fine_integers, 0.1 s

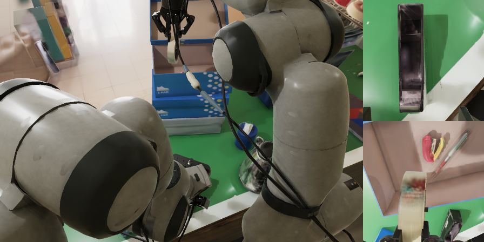R 636 -209 459, -16 10 -98, -52 -85 0, 21. L 244 -104 132, 17 -25 -95, -72 -69 5, 89. Camera -97 58 1003, 58 -24 -78, -38 -93 0
63624,-20931,45936,-29637,8324,2767,2146,24415,-10360,13239,27192,-11463,3906,8915

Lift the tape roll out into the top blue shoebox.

67477,-20116,42733,-30241,7343,1917,28,24418,-10361,13241,27189,-11477,3874,8920
